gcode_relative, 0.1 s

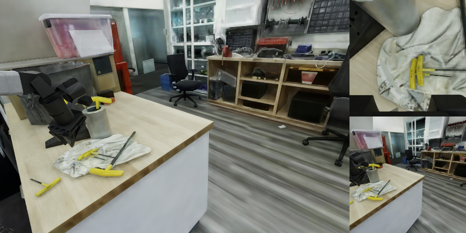R 470 -55 112, 34 29 -90, 20 -95 -23, 25. Camera 186 -645 442, 80 41 -44, 43 -90 -7

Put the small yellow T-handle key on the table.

G91 G1 X1.3 Y-1.5 Z-4.8 A-0.7 B0.7 C0.5 S25.0
